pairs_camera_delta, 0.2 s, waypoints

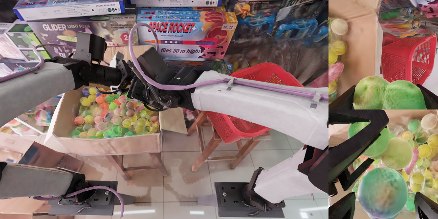R -79 -50 519, -47 -4 88, 82 33 46, 62. L -95 -105 559, 66 -2 75, 63 -52 -57, 57. Camera 1421, -1 -52 -85

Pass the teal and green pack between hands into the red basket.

R: position x=-4 y=-4 z=+7 rotation rx=+0.2 ry=-0.3 rz=+0.2 grip=-1 | L: grip=-40
